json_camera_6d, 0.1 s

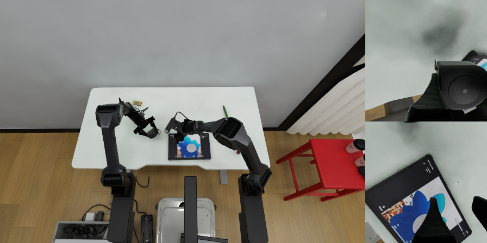R -11 64 1185, -17 16 97, 48 -84 23, 52. L -185 62 1242, 53 58 61, 79 -59 -12, 60. Camera 1196, 0 -46 -89
{"right": {"position": [-0.011, 0.064, 1.185], "rotation": [-0.859, -0.509, -0.062, 0.484, -0.845, 0.227], "gripper": 0.052}, "left": {"position": [-0.185, 0.062, 1.242], "rotation": [-0.294, -0.553, 0.779, 0.794, -0.595, -0.123], "gripper": 0.060}}

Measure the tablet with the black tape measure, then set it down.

{"right": {"position": [-0.058, 0.073, 1.175], "rotation": [-0.976, -0.053, -0.211, 0.037, -0.996, 0.081], "gripper": 0.052}, "left": {"position": [-0.175, 0.069, 1.230], "rotation": [-0.428, -0.293, 0.855, 0.669, -0.739, 0.081], "gripper": 0.049}}
